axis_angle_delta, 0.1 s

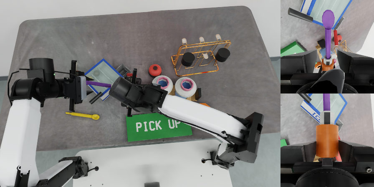R 282 69 188, 56 22 -80, 83 -21 52, 42. L 296 205 215, 33 -56 -76, 84 -19 51, 41. Camera 35 33 796, 35 -2 -94, -8 -100 -1

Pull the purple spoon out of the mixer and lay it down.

right position: 0.0 0.0 0.0; rotation: -0.52 0.09 -0.85 0.1; gripper: 2.7
left position: 1.1 -1.2 -1.8; rotation: -0.95 -0.25 -0.18 2.1; gripper: 4.0
